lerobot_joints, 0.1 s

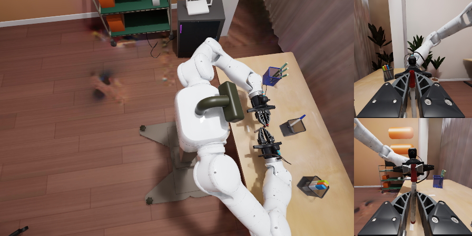R joints -30 -41 -13 -82 71 -36 49, 368 -6 138, -1 100 -3, 100 1 -2, 10. L joints 52 -39 -23 -88 -59 -24 -54, 369 8 192, 1 -100 3, -100 -1 -3, 11. Camera -130 -199 1060, 4 33 -94, 99 -13 0
{"right_j1.pos": -29.9, "right_j2.pos": -40.7, "right_j3.pos": -13.1, "right_j4.pos": -81.5, "right_j5.pos": 71.4, "right_j6.pos": -35.6, "right_j7.pos": 49.2, "right_grip.pos": 12, "left_j1.pos": 52.3, "left_j2.pos": -38.8, "left_j3.pos": -22.7, "left_j4.pos": -87.9, "left_j5.pos": -59.4, "left_j6.pos": -23.7, "left_j7.pos": -54.0, "left_grip.pos": 13}

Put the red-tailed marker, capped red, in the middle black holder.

{"right_j1.pos": -29.9, "right_j2.pos": -41.1, "right_j3.pos": -12.7, "right_j4.pos": -81.6, "right_j5.pos": 71.9, "right_j6.pos": -36.4, "right_j7.pos": 49.7, "right_grip.pos": 0, "left_j1.pos": 53.4, "left_j2.pos": -39.7, "left_j3.pos": -21.5, "left_j4.pos": -85.1, "left_j5.pos": -58.0, "left_j6.pos": -24.3, "left_j7.pos": -54.0, "left_grip.pos": 0}
